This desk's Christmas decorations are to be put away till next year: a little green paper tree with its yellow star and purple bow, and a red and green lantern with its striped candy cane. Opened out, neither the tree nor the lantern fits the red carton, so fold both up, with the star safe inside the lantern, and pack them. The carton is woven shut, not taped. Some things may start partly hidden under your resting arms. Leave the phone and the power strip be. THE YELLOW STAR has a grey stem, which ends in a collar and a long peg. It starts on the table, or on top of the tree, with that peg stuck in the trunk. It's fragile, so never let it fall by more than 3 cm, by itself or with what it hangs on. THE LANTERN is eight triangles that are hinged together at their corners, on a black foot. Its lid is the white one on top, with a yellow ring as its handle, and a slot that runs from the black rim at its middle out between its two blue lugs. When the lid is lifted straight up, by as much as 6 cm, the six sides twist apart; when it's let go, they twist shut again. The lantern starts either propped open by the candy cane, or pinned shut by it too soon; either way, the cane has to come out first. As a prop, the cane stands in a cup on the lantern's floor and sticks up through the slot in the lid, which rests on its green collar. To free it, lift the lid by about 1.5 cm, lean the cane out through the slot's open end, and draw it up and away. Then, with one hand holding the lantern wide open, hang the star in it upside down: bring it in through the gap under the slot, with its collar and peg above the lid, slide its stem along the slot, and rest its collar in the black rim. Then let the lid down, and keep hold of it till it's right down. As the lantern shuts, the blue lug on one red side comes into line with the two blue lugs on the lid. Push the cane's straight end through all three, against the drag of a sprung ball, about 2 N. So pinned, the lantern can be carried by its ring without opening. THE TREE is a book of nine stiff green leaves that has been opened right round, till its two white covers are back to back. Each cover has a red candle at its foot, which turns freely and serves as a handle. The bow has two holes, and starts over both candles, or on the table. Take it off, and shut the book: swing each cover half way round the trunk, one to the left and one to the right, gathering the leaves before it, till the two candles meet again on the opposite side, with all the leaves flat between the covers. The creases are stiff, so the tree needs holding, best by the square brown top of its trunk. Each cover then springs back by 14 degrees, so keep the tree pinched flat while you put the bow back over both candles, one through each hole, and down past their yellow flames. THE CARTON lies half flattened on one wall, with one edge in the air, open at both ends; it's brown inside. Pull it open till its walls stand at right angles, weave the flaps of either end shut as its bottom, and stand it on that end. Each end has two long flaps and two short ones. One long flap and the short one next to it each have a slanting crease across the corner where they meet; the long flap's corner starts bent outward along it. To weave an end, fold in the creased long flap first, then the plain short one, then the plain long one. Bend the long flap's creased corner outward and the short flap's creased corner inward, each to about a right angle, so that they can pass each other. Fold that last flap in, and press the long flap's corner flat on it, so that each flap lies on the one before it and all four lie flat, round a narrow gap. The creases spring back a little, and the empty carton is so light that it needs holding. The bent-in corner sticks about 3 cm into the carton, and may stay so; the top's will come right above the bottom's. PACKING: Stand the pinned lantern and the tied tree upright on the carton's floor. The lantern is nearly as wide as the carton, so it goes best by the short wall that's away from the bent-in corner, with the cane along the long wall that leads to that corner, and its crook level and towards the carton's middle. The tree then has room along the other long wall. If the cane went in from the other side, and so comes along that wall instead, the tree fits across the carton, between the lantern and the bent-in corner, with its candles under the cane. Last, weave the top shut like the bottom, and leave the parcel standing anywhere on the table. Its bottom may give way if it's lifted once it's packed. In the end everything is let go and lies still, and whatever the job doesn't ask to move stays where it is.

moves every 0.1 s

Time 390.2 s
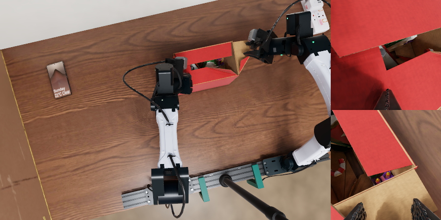C582 R576710338432570523526494596038 L523723314552565555584448482000

R506470489493508524500 L497526486492499502500
R513480491492508524492 L496526486492499502500
R520490493492508524492 L496526486492499502500
R525502496491508522480 L497526486492499502500
